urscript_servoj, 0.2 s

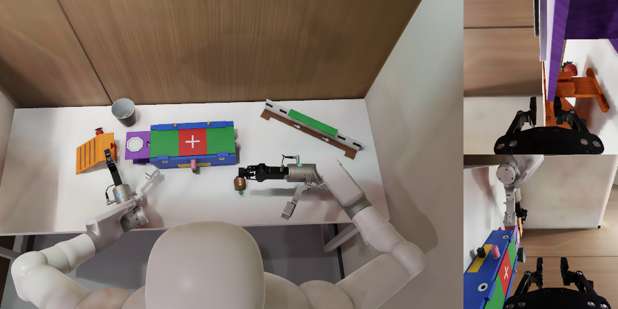R joints 52 58 -67 -83 -40 -62 -23, 423 -86 209, 4 100 0, 0 0 100, 24. L joints -47 52 91 -92 -25 53 60, 558 372 79, 92 39 0, 0 0 -100, 23. Camera 1 -25 1228, 43 -2 -90, -3 -100 1
servoj([0.9018, 1.0077, -1.1676, -1.4496, -0.7048, -1.0905, -0.4049]) # right
rq_move(167) # right
servoj([-0.8277, 0.9126, 1.5859, -1.6020, -0.4304, 0.9166, 1.0437]) # left
rq_move(171) # left

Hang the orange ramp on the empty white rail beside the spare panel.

servoj([-0.8155, 0.9124, 1.5686, -1.5960, -0.4140, 0.9149, 1.0295]) # left
rq_move(255) # left
